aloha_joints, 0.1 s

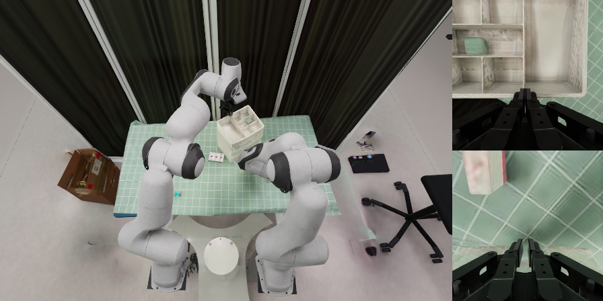R joints -3 20 13 -145 28 177 81, 493 -175 35, 20 14 -97, -58 81 0, 10. L joints -15 36 -9 -71 5 107 76, 681 -14 269, 0 0 -100, -58 81 0, 1. Camera -153 -15 1265, 51 1 -86, 3 -100 0
[-0.261, 0.626, -0.158, -1.242, 0.092, 1.859, 1.323, 0.01, -0.054, 0.353, 0.234, -2.524, 0.485, 3.084, 1.413, 0.11]

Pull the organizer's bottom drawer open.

[-0.263, 0.633, -0.157, -1.254, 0.093, 1.874, 1.319, 0.00, -0.064, 0.348, 0.234, -2.550, 0.486, 3.089, 1.403, 0.12]
